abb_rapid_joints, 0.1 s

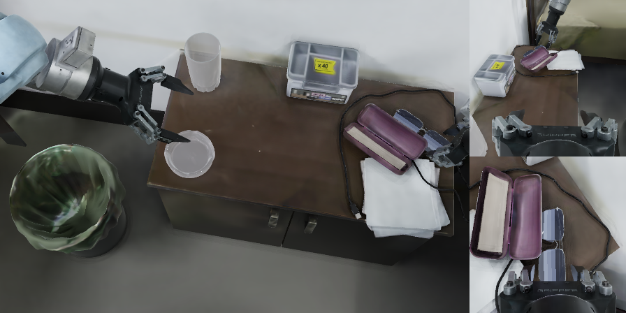R joints 4 37 -47 74 26 -36 -39, 613 -307 457, 35 19 -92, 83 -51 21, 57. L joints -7 -25 43 -89 -47 12 59, 495 161 625, 12 -78 -61, -99 -15 -1, 88. Camera 114 11 1384, 39 7 -92, 19 -98 0
T_ROB_R: MoveAbsJ [3.8,37.3,-47.5,74.1,25.5,-36.0,-38.6], vmax, fine, tool0;
T_ROB_R: g_MoveTo 57.0;
T_ROB_L: MoveAbsJ [-6.9,-25.1,43.1,-88.7,-46.6,12.3,59.2], vmax, fine, tool0;
T_ROB_L: g_MoveTo 87.8;

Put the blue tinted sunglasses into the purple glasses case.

T_ROB_R: MoveAbsJ [4.1,37.7,-47.8,73.7,25.4,-36.2,-39.0], vmax, fine, tool0;
T_ROB_R: g_MoveTo 49.5;
T_ROB_L: g_MoveTo 87.9;
